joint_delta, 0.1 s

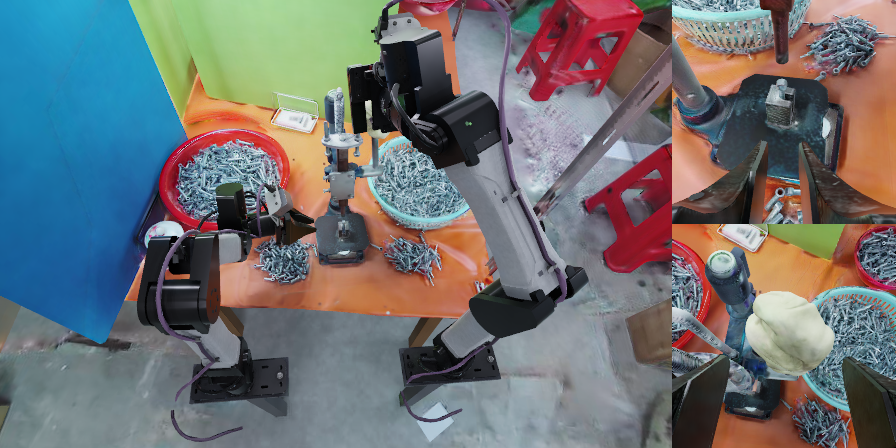R joints 30 88 122 -61 21 9, 351 -88 441, 90 11 -43, 13 -99 2, 78. L joints -2 95 36 29 73 29, 320 59 120, 21 -97 -14, -98 -21 -1, 21. Camera -154 24 894, 52 -3 -85, -7 -100 -1

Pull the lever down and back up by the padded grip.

R472531539505452489499 L500500500500500500501
